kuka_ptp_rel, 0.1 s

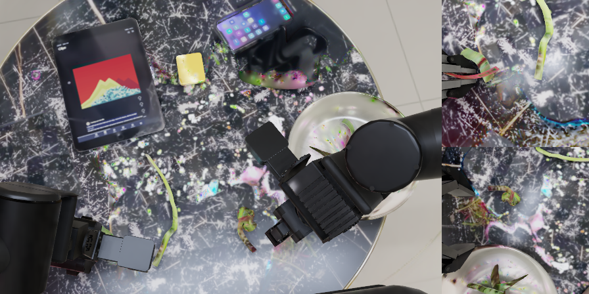R joints -80 -41 122 -117 -134 27 -56, 259 -118 91, 0 0 -100, 48 -88 0, 71. L joints -80 46 -136 -121 24 49 -18, 262 227 15, 0 0 -100, -95 31 0, 10. Camera 157 17 892, 28 -4 -96, -12 -99 0

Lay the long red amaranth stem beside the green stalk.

R: PTP_REL {A1 -0.91, A2 -2.20, A3 0.44, A4 0.25, A5 1.15, A6 1.65, A7 1.96}
R: GRIP(72.3)
L: PTP_REL {A1 -0.43, A2 0.19, A3 0.01, A4 -0.71, A5 0.12, A6 0.47, A7 -0.09}
L: GRIP(5.1)
